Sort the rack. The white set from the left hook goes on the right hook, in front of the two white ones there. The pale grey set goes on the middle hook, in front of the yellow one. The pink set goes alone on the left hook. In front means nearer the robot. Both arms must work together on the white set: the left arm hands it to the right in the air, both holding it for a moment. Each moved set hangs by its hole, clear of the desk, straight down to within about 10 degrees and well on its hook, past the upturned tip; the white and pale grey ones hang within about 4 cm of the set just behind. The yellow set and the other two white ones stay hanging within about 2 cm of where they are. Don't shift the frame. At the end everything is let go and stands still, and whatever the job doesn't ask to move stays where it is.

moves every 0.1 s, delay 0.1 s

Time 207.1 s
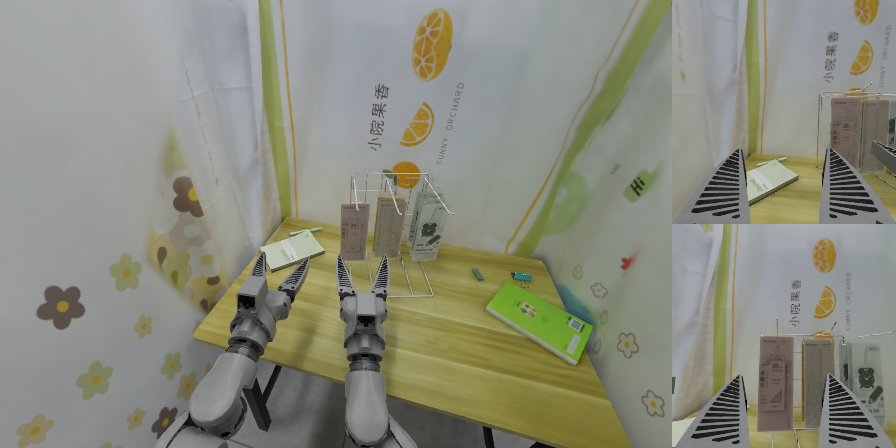C535 R518615380506482598600498494104e542603223 L470615381517500599599499483105e419599220 E500536

hold
hold
hold
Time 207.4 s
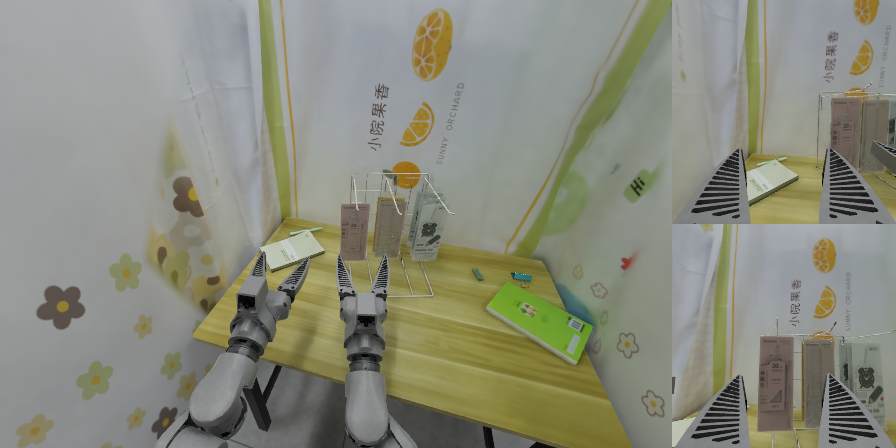C535 R518615380506482598600498494104e542603223 L470615381517500599599499483105e419599220 E500536

done
